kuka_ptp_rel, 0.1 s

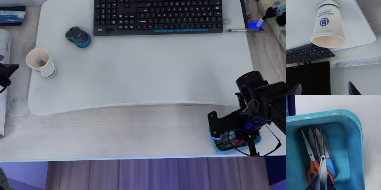R joints 16 88 58 -54 -9 -78, 258 -201 13, 0 16 -99, 100 7 1, 9. L joints 32 99 97 -58 43 -128, 421 414 177, 62 -39 -68, 52 85 -2, 54. Camera 2 1 864, 41 7 -91, -1 -100 -8

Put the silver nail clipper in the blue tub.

R: PTP_REL {A1 0.01, A2 0.27, A3 -0.41, A4 0.68, A5 0.00, A6 0.01}
R: GRIP(0.0)
L: GRIP(55.8)
